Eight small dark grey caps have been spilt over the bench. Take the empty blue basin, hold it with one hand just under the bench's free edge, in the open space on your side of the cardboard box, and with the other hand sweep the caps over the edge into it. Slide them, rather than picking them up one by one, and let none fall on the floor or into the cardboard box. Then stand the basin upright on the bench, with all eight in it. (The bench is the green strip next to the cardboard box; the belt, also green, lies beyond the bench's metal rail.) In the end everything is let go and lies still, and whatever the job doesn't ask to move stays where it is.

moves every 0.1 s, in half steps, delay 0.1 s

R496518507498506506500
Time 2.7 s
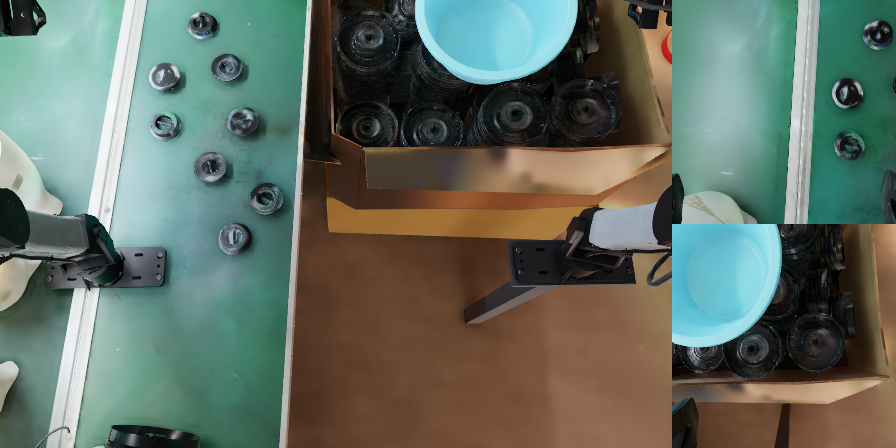C573 R609652379499587550600501500098 L385654376498588548600500505099

R492534512496512511500
R485564522495524523492
R476584530496532532492
R462608534492542544489
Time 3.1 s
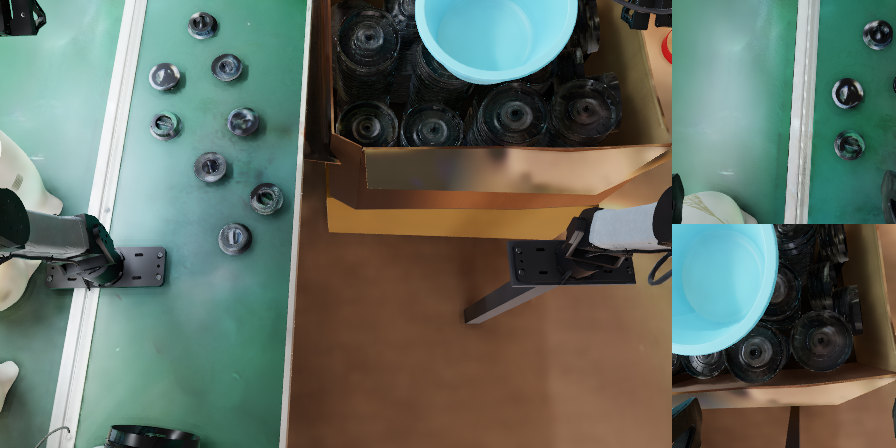C573 R609661382498588548599507492093 L385654376498588548600500505099

R455616536492550552493
R451622537490556558490
R450626539489558562493
R451622535485554560491
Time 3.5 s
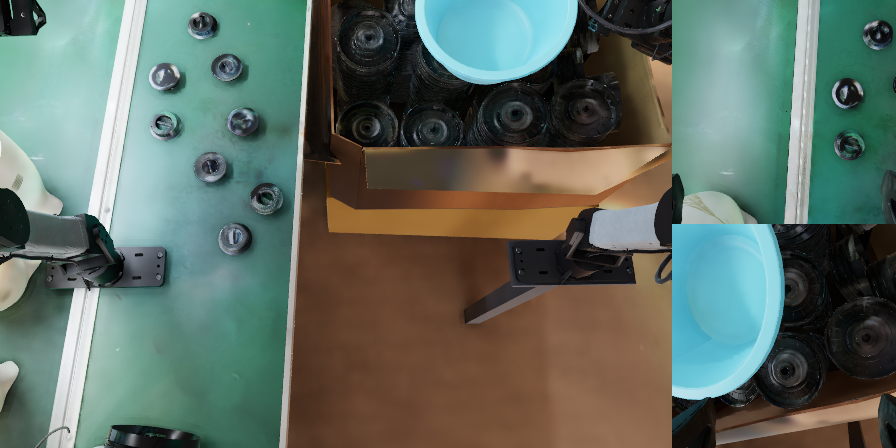C573 R605681390490587547591527469079 L385654376498588548600500505099

R452614531484550556494
R459586525487540546494
R464564516490530539500
R472534508494518525500
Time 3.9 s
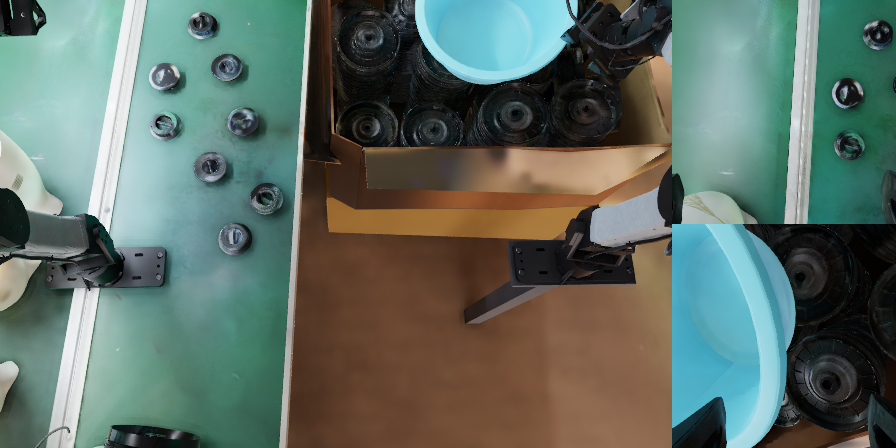C573 R601699395481587546574543448070 L385654376498588548600500505099

R478512504497510516500
R483500501499504510500
R487500502500500506500
R489500503
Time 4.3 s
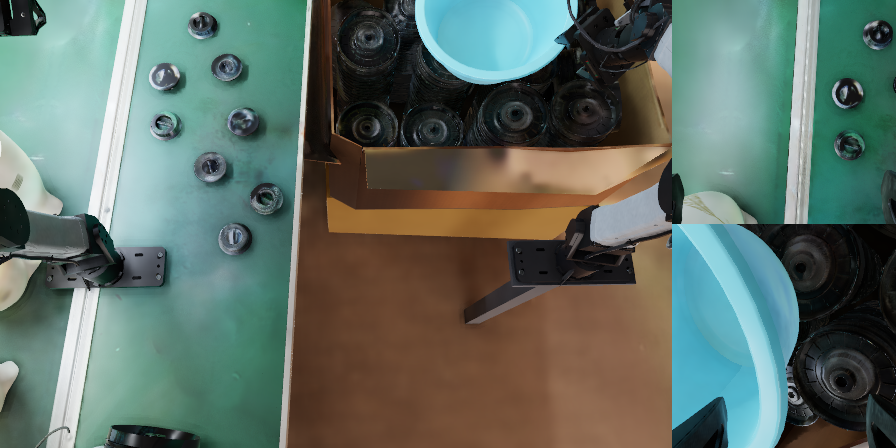C573 R599703396478586546565548441069 L385654376498588548600500505099

R489500503
R489500501
R494500500
hold
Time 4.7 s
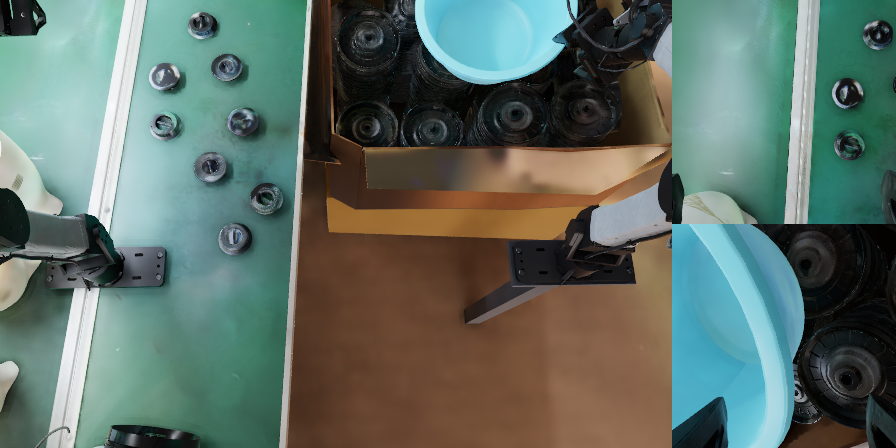C573 R598703396476586546564549441069 L385654376498588548600500505099

hold
hold
hold
R493512510499500497500
R484524518500498494500
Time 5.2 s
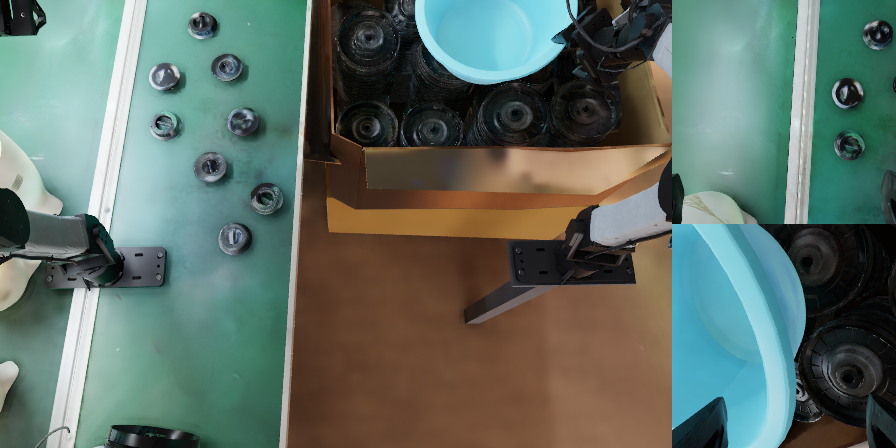C573 R597703397476585546564550442069 L385654376498588548600500505099

R477542526499498491500
R480554529495502488500
R489562528495504490493
R496564526495506490493
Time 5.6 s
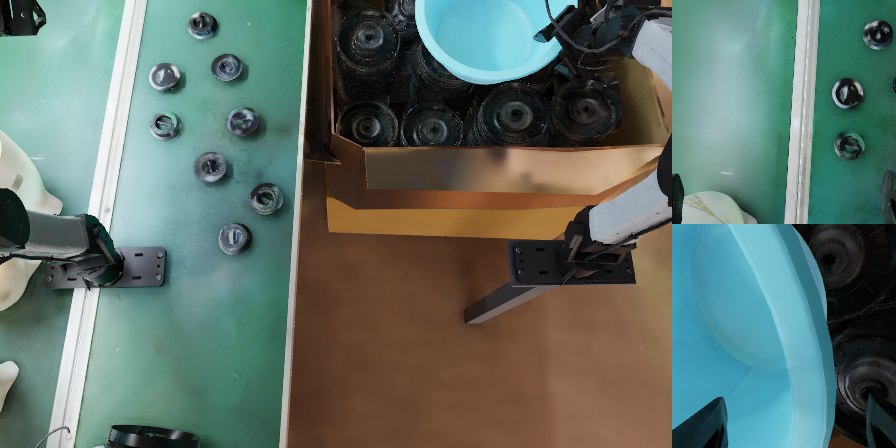C573 R591709402475585546567549445067 L385654376498588548600500505099

R502552520496506492494
R503542516498506493500
R507528511498506493500
R507520504497504495500
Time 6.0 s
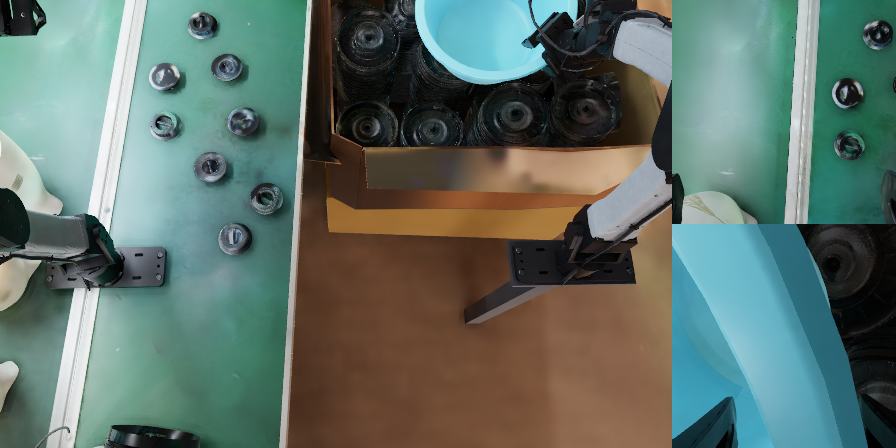C573 R590717406476586545567548444060 L385654376498588548600500505099

R510510503497504495460
R510504503500504494460
R510502503500504494462
R510502503499504496479
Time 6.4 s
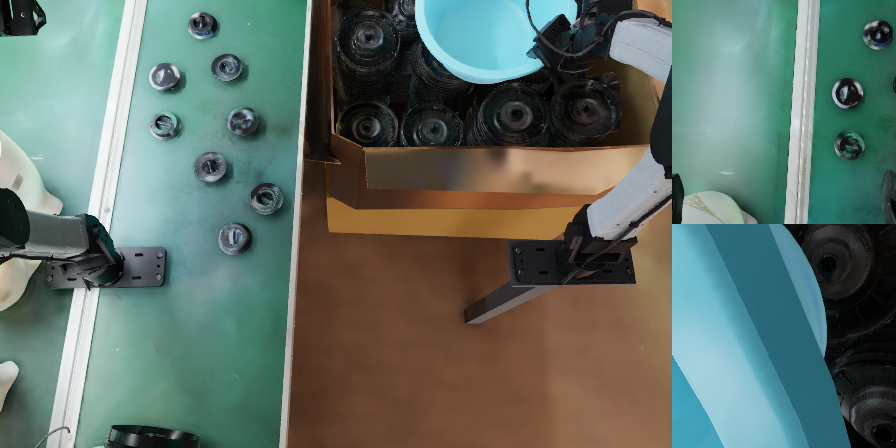C573 R590719406477587544567547443019 L385654376498588548600500505099

R506498502501502496484
R506498502501502496484
R506498502501502498484
R506498502
R504498501
R504498501
R504498501
R504498501
R504498501
R504498501
R504498501
R504498501
R504498501
R504498501
hold
R504498501
R503498503
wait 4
R502476501497500501490 L505504497499506502500
R501456498494500505490 L512510495499512504500
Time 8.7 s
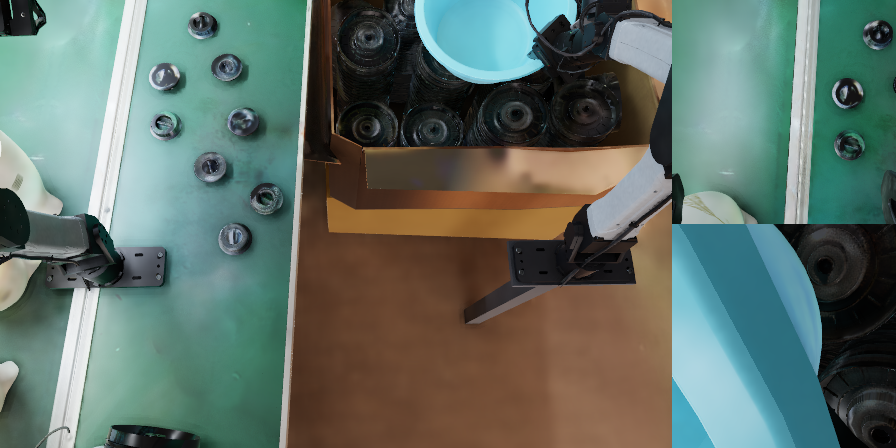C573 R590719406479587544567546442017 L385654376498588548600500504099

R494418498493498510490 L519516491498522508494
R489386503493496517490 L528518490501532511494
R480358510499496523490 L533520487502542513492
R472340521507494530490 L538524485502548515495
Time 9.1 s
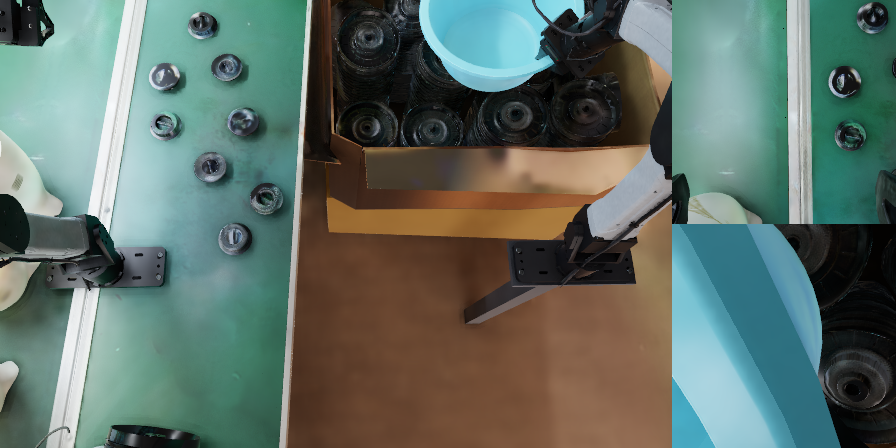C573 R592713401481594529566535433017 L388657375500589546600503495092

R440360490511482531490 L545528485501558517492
R410388453511470531490 L549530484500562519494
R384422415510458528490 L549530484500566519492
R363444396511448526490 L549528484500568519495
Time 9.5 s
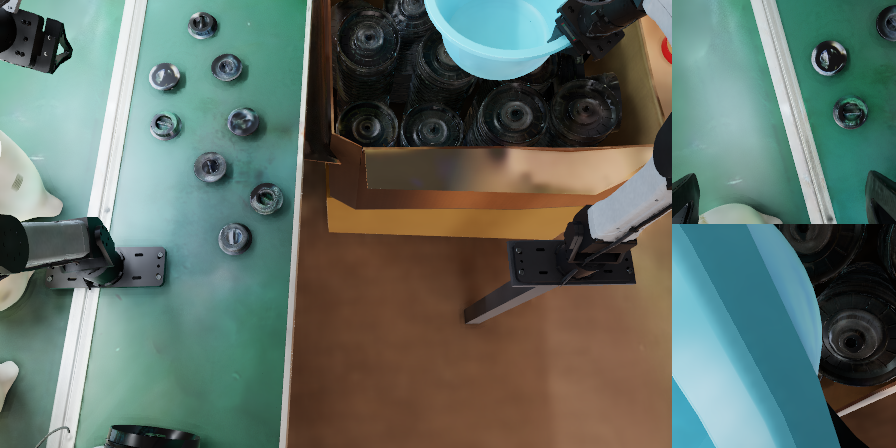C573 R591698398478594526565534433017 L393662372504590544595510472083

R359466374507442525490 L547528485500568519492
R368478360503440524490 L549528484500568519494
R382480356501438523490 L547530483500568519493
R390478350499436523490 L545528485501568517495
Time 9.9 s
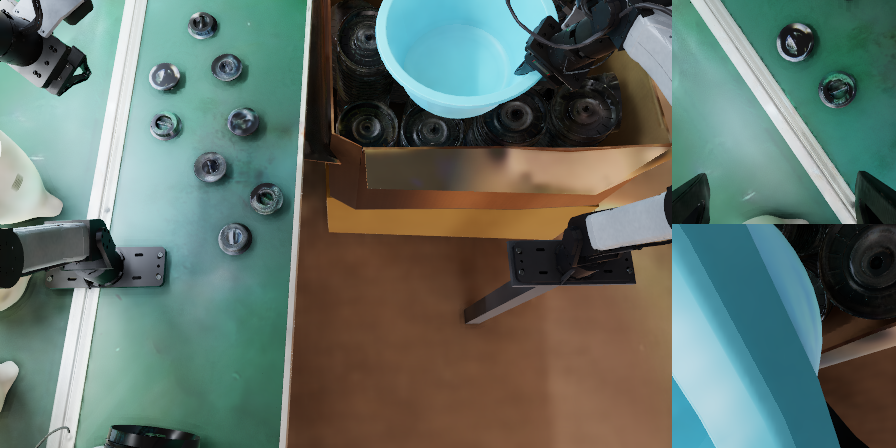C573 R572694378469593521581537454017 L402668369509592539577518439072

R398480344497434522490 L543528484500568519492
R404482340497430524490 L545528485500568519495
R417494346493430521490 L543530484500568519493
R425506351491432520490 L540530485500566519495
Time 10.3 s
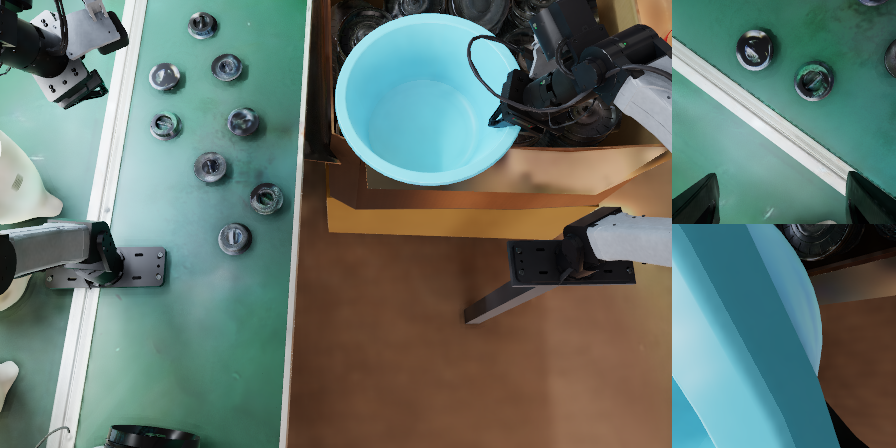C573 R559693355463592511591538483017 L409673367513594533550522416062

R438530359488436517490 L538532485500566521492
R445548363487440515490 L538536485500566521494
R455572389488450513490 L538544485499564523490
R468590408488462511490 L538550485497564524493
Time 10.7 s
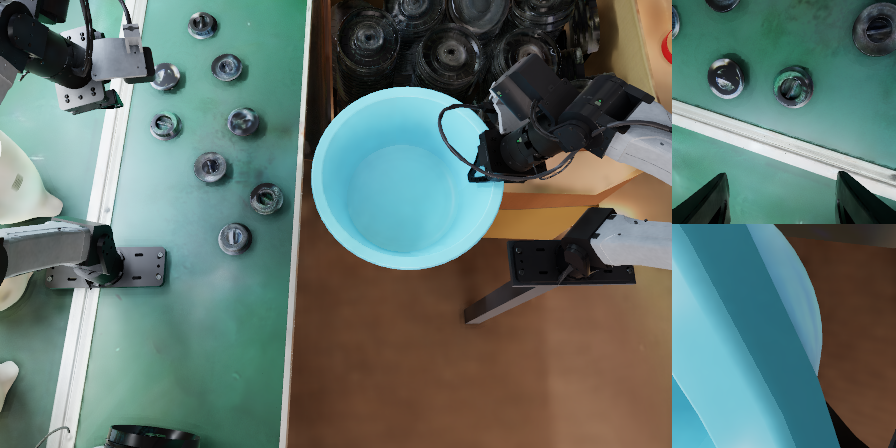C573 R551701335462592498591538514017 L416678364514595527516525405052

R483604434487476508490 L536556484494560525490
R493610450486484504490 L534560486493556527492
R497614463487490502490 L527560488494550525491
R503620465485492500490 L523558488497542524495
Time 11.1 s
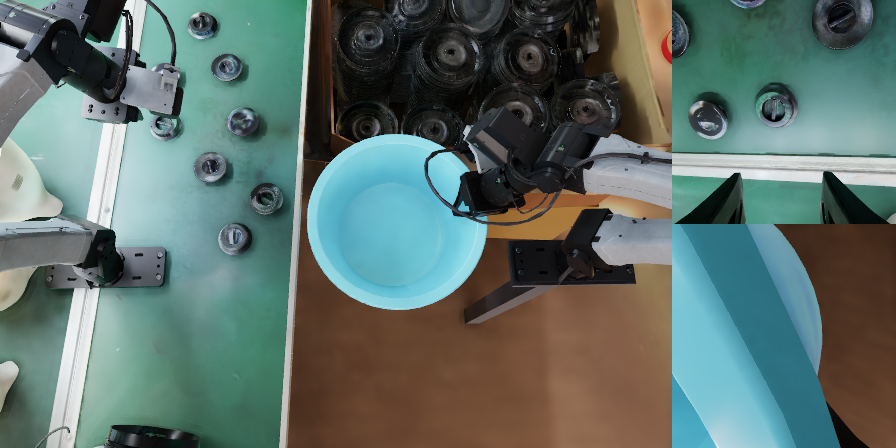C573 R549720329461592495589539524017 L422687361509597520483522404038

R506622466484492499490 L519558491497536524500
R507622464484492499490 L518562491494532525500
R498612466484492499490 L513570492493526527500
R494604465484492499490 L511576493493524527500
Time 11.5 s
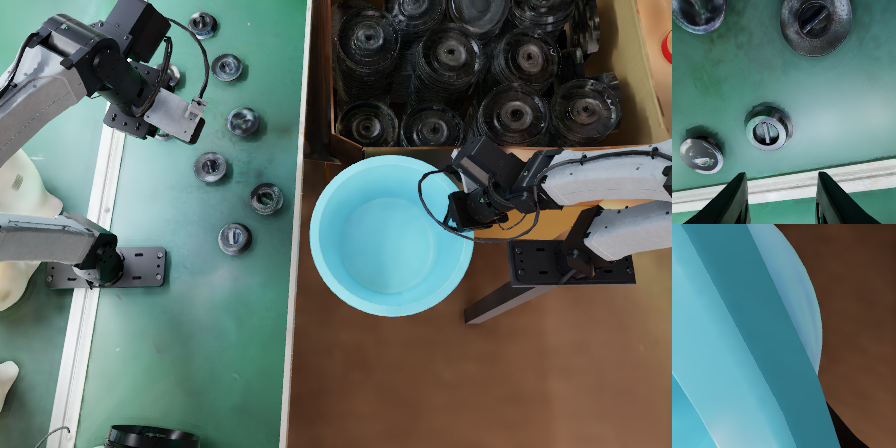C573 R549741330463593497590536524017 L427697360501599516462516409035

R462564467483492501490 L504578493495518528500
R436528469482492503490 L500580494495512530500
R403496482484494510490 L495574494495506528500
R377482497488496517490 L492568498496500526500
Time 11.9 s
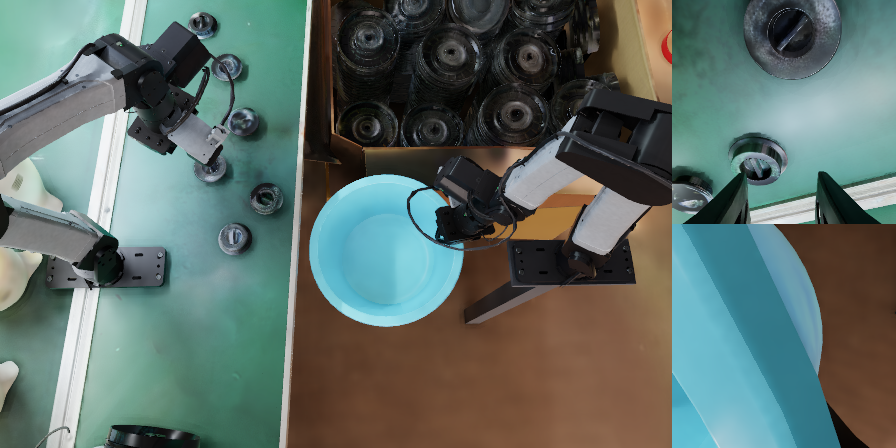C573 R546754328469595494591532525017 L429710359489599513451506413035

R390482495487496515490 L492552499500498521500
R414490486484496510490 L494544500501496517500
R448494479484496505490 L494526498501496511500
R465494477486494506490 L495514496500496506500
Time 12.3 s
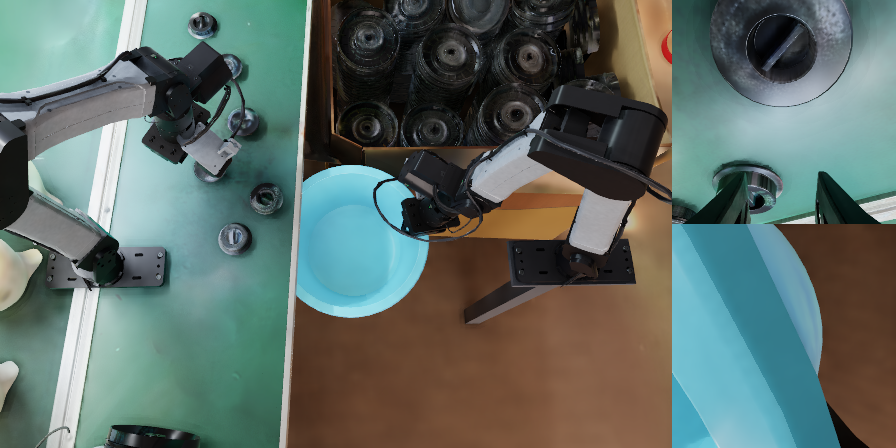C573 R531752331465594495590535525017 L429718359479597512450500413035

R478492476487494508490 L497506497
R481492475487492508490 L499506497
R481492475487492508490 L499506497
R481492475487492508490 L499506497
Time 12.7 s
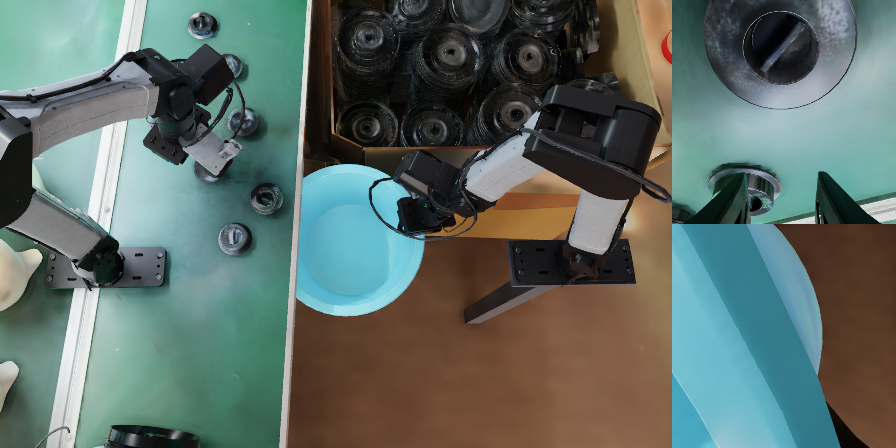C573 R530752331466594495591535524017 L428719359478597512451500413035

R481492475487492508490 L499506497
R484492478487494508490 L499506497
R489494482489494507490
R493496487492496504490
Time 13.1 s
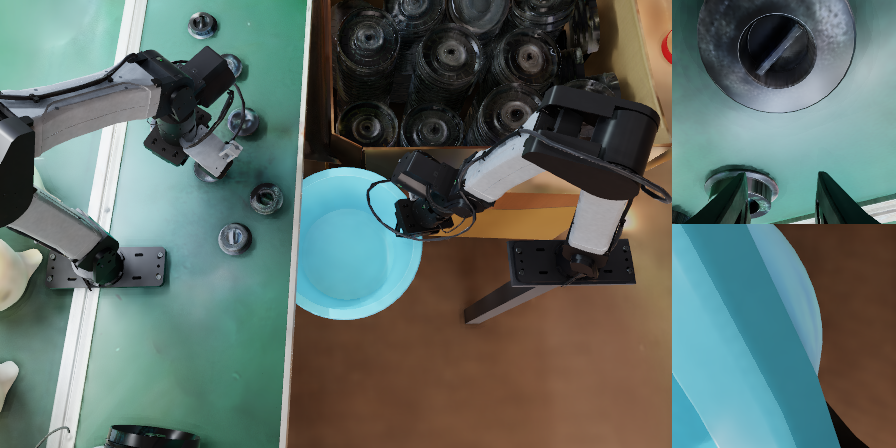C573 R528752329464593491590537524017 L428719358477597512452499412035

R494498492
R497498497
hold
hold
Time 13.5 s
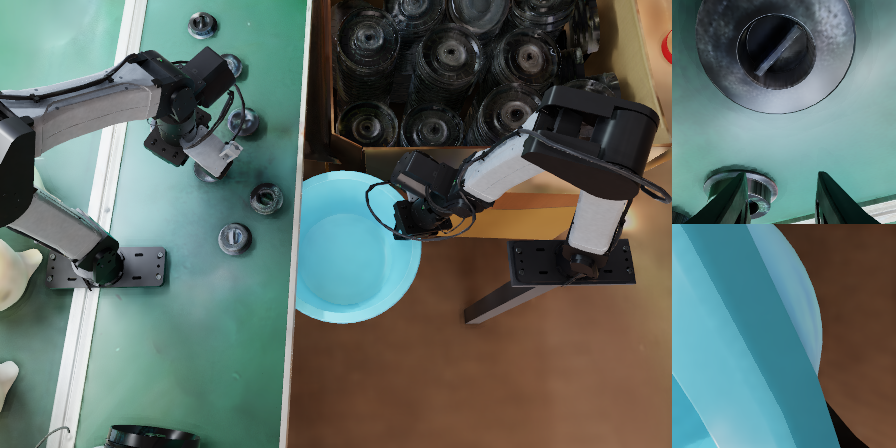C573 R527751328463592488589539524017 L428719358477597512452499412035

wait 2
L500506500
L502512501
L500512500
L500512500
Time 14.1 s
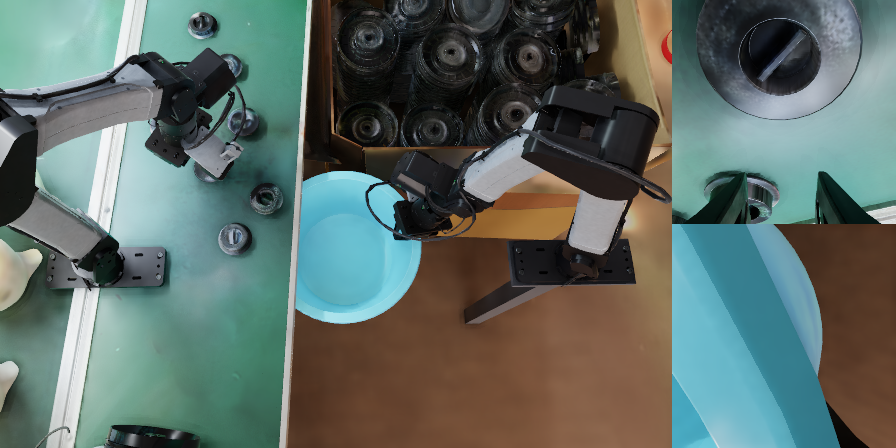C573 R527751328463592488589539524017 L428721359477597512452500412035

L500514500
L500512500
L499514497
L500514500
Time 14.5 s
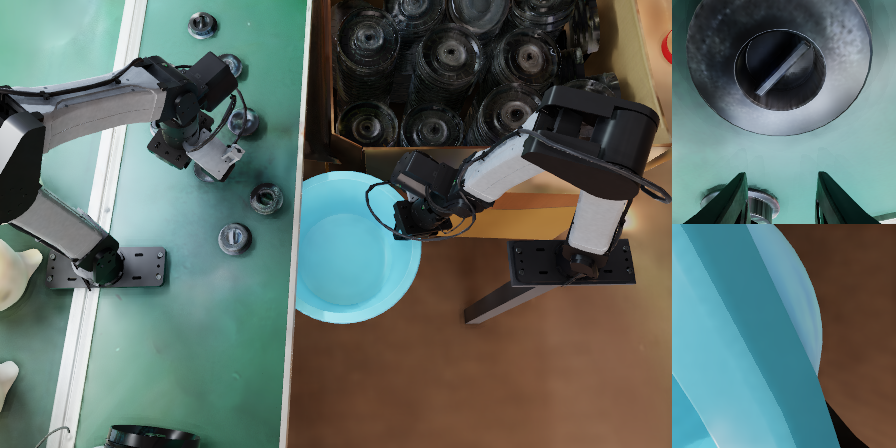C573 R527751328463592488589539524017 L428723359477597512452500412035

L500510500
L498512499
L500514500
L499510497
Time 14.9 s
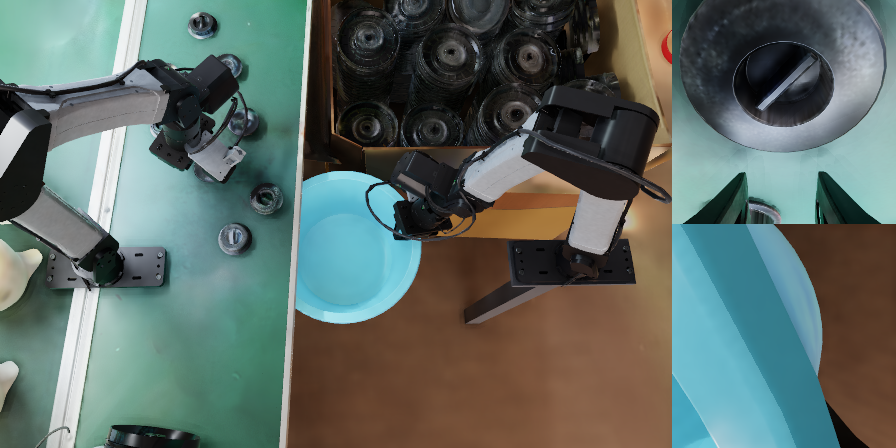C573 R527751328463592488589539524017 L429725359478597512452500412035

L499510497
L500512500
L500512500
L498512499
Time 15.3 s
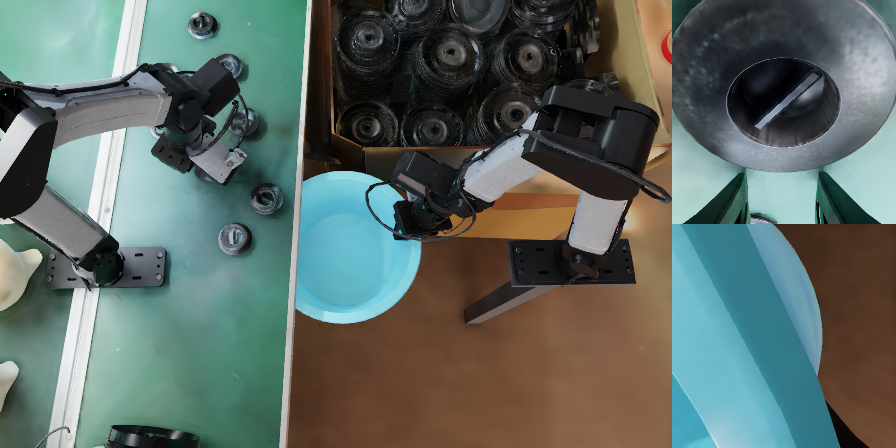C573 R527751328463592488589539524017 L429727359478597512452500413035

L498514499
L500500500
hold
L500498500
L500496500
L502496501
L502494501
L504494501
L509490499503500499500
L516488497
L523488493
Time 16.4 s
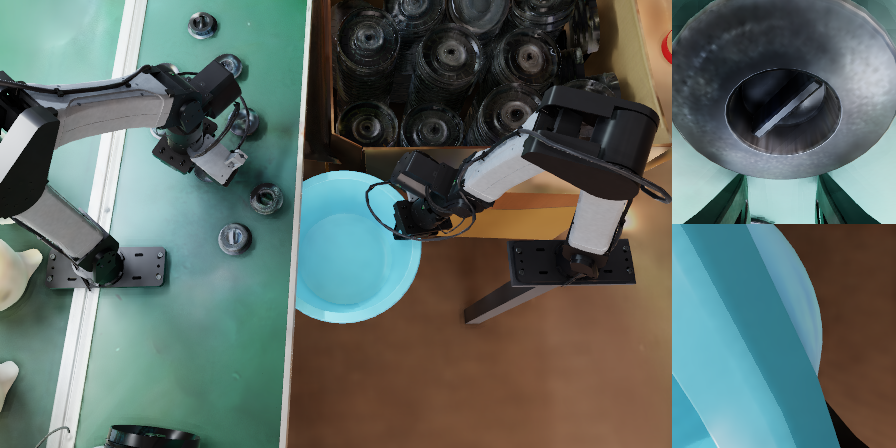C573 R527751328463592488589539524017 L429727358477597513451500413035

L530490491
L537490489
L543490489
L562490476501496496500
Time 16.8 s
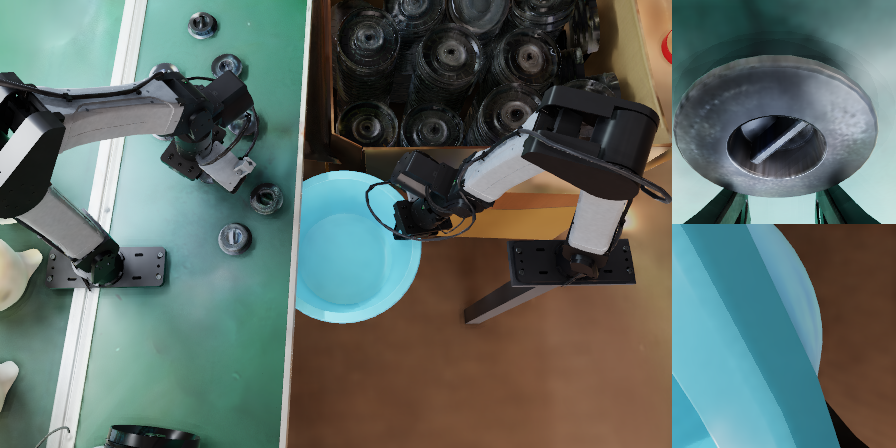C573 R527751328463592488589539524017 L433727356477596514449500414035

L580490466501496496500
L600490456502496494500
L611490449500496494500
L615490442498492493500
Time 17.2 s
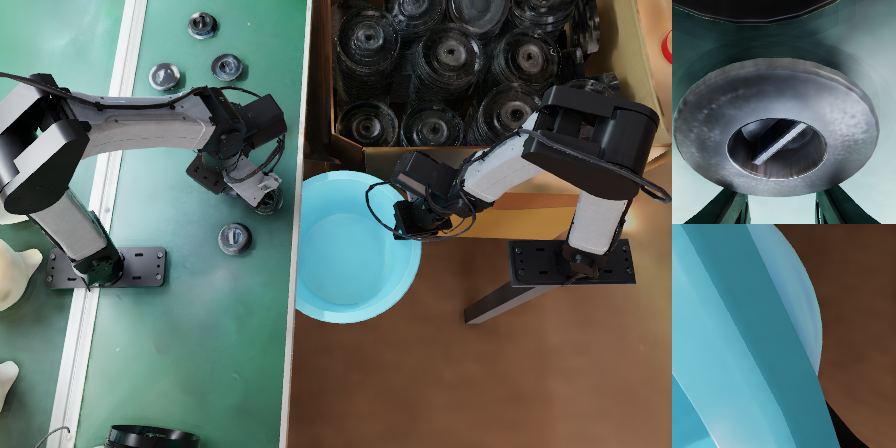C573 R527751328463592488589539524017 L446727349476596516446500416035

L618490439499490491500
L617492436499488491500
L617492434498488493500
L611492434495486494500
